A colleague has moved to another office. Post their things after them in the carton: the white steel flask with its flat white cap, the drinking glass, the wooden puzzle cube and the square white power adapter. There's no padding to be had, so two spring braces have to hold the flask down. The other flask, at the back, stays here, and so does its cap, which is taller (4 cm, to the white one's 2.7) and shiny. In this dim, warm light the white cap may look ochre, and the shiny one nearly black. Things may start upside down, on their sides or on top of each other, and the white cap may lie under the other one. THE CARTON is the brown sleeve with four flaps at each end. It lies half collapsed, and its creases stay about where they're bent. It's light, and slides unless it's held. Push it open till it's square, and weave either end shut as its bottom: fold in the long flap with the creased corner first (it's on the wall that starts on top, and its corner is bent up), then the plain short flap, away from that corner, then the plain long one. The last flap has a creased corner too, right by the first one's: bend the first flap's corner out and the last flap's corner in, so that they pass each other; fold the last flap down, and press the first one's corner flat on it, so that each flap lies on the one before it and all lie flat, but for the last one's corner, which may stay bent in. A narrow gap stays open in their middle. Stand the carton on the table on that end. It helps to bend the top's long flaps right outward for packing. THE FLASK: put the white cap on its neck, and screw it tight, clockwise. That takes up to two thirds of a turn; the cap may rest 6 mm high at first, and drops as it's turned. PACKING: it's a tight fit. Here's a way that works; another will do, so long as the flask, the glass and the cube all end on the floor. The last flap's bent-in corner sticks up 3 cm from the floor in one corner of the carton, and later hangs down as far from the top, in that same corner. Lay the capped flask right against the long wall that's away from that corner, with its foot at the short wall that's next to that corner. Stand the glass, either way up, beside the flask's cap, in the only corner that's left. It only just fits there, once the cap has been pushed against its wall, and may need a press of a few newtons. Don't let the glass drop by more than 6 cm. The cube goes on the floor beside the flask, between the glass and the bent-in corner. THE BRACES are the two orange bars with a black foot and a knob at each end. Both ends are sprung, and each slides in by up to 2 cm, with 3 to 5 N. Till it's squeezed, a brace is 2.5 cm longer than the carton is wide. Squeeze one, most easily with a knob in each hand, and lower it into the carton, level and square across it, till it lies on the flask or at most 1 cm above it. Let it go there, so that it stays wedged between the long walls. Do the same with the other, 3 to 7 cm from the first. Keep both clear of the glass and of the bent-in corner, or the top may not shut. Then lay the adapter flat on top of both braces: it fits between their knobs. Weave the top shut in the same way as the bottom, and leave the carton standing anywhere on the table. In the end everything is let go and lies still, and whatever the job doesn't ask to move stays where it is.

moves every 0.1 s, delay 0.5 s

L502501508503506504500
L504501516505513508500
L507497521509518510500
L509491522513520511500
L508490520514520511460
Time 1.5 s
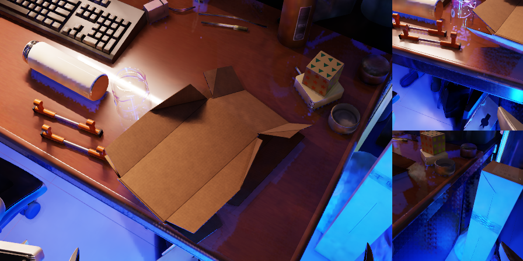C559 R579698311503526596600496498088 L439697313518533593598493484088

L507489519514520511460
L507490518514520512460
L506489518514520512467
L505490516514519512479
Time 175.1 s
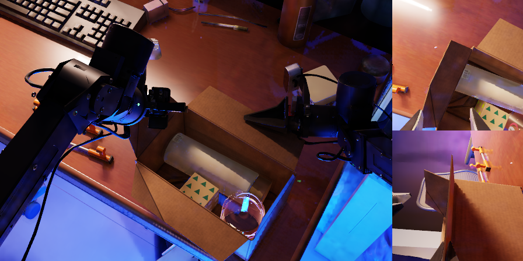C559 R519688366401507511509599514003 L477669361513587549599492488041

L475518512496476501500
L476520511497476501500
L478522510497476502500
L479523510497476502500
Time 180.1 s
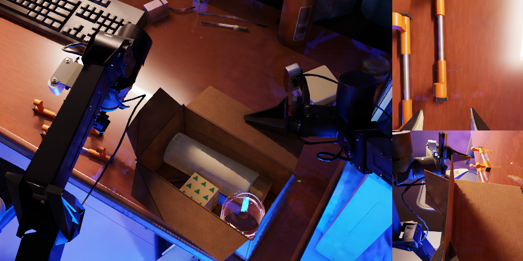C559 R519688366401507511509599515003 L446704381460589520539498592041

L497496499
L497498498
L496500496
L496501496498499502500
L497500497
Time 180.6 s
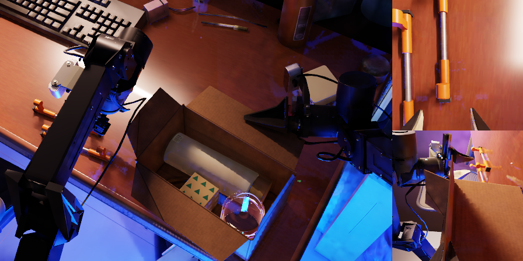C559 R519688366401507511509599515003 L446706381459590518539499592041

L497500497
L496503496498500503500
L496503496498500503500
L497500497
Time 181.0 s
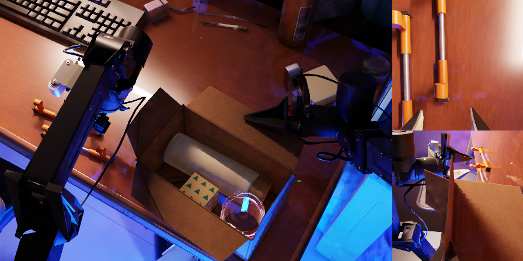C559 R519688366401507511509599515003 L446705381460589519539498592041

L497496499
L497496498
L497498497
L497500496
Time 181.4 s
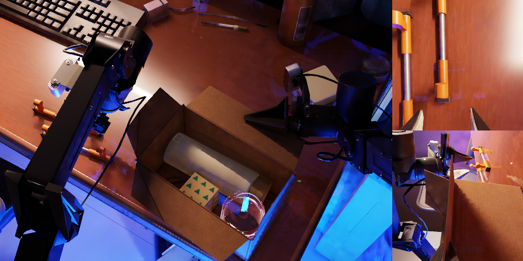C559 R519688366401507511509599515003 L446706381459589518539499592041

L497498498
L497498498
L496500497
L496500497
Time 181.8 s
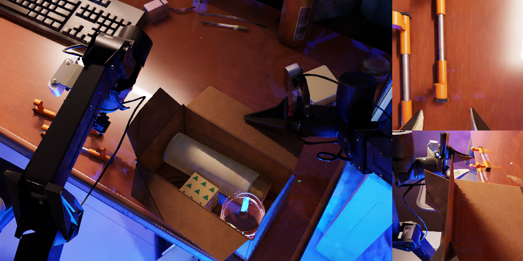C559 R519688366401507511509599515003 L446705381459589519539498592041

L497498498
L497499497
L497500496
L497500497
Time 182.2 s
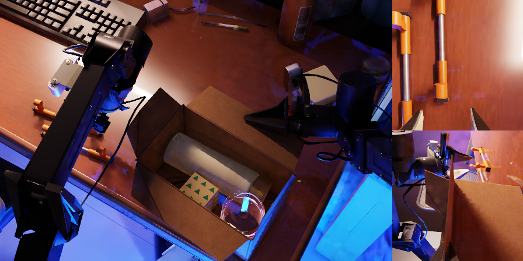C559 R519688366401507511509599515003 L446705381459589519539498592041

L497498498
L497498498
L494507498
L490516499
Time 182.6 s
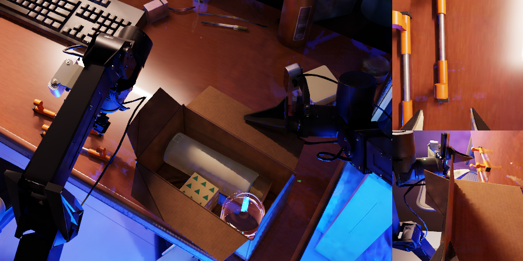C559 R519688366401507511509599515003 L446706381459589519539499592041

L488518503
L487515505
L490511504
L492507502
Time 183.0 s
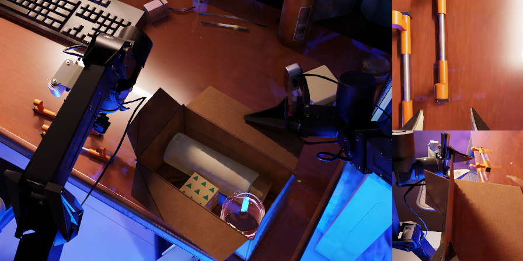C559 R519688366401507511509599515003 L446706381459589518539499592041

L495502500
L496499499
L496497499500500502460
L496497498500500502460
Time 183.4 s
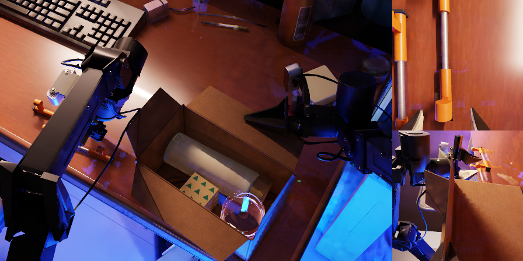C559 R519688366401507511509599515003 L443714381459589518539500592041

L496497498500500502474
L497497498499500502488
L496497498499500502488
L496498498499500502488
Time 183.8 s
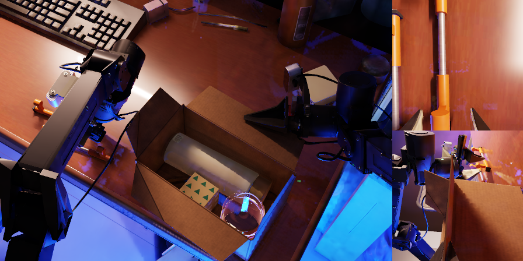C559 R519688366401507511509599515003 L442715382459589519539499592034

L496494493
L495487490
L496480489
L496478489
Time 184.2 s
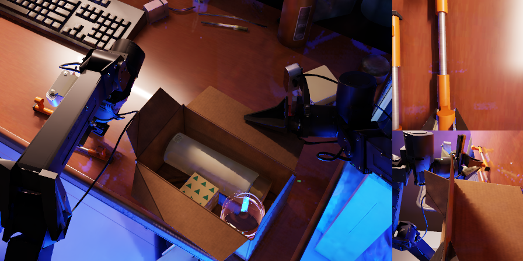C559 R519688366401507511509599515003 L442715382459589519540498592013

L496487491
L497494494
L497498495
L497499496
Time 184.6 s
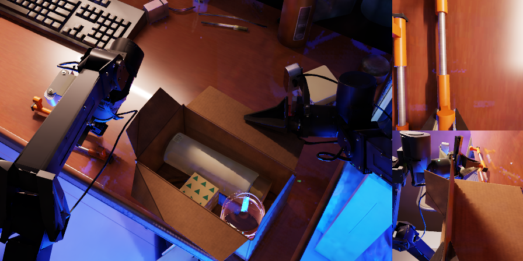C559 R519688366401507511509599515003 L442712381459589519540499592013

L497499496
L498498496
L498498496
L497498496
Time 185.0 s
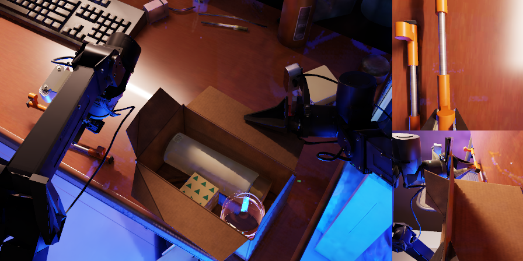C559 R519688366401507511509599515003 L442708380459589519540498592013

L497499497
L497498497
L498498497
L498499497
L497499496
L497499496
L498499497
L498498497
L498498497
L497499497
L497498497
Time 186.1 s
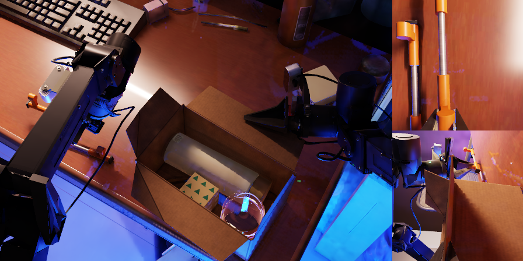C559 R519688366401507511509599515003 L442708379459589519540499592013

L498498497
L498499497
L498498497
L498499497
L497499497
L497499497
L501482492498507501490
L504466488497515500490
L507454484498521500490
L510455482497523500490
L513460480497523500490
L513462478496523501490
L515462476497523501490
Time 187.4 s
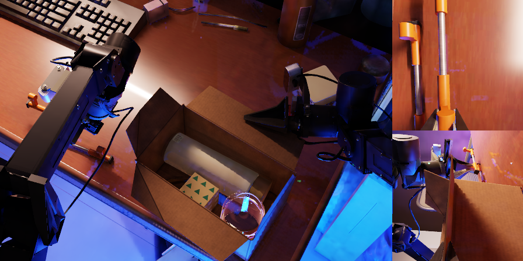C559 R519688366401507511509599515003 L442705378460590520544499590013

L517463474497523501490
L520465472497523501490
L521468470497523502490
L524471468498523502490
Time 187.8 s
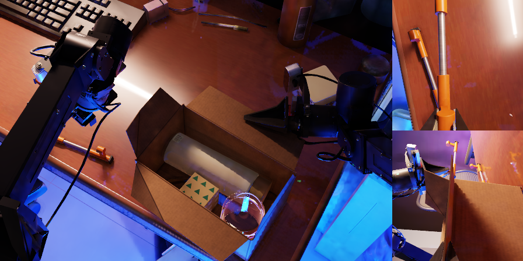C559 R519688366401507511509599515003 L446688373469591529566499575013

L527473466498523501490
L527480467497521501490
L526487469496519502490
L520492475497515502490
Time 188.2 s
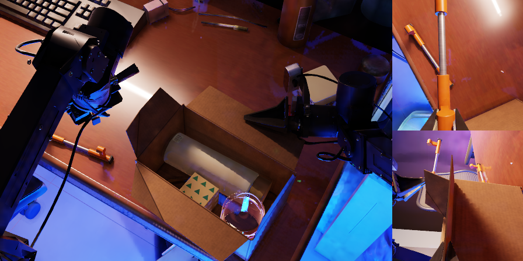C559 R519688366401507511509599515003 L454674365479591535585499553013

L521495475497515502490
L524497473496516501490
L521500476496514501490
L523504476495514501490
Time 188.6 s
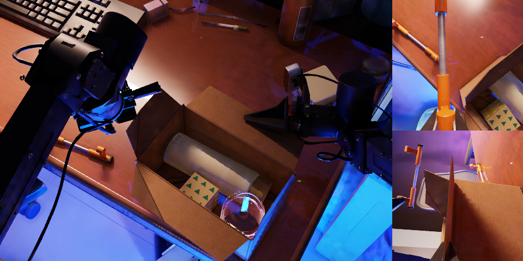C559 R519688366401507511509599515003 L465664353490591539596499528013

L524507475494515502490
L520507479495513502490
L520512479494515502490
L521516479494517502490
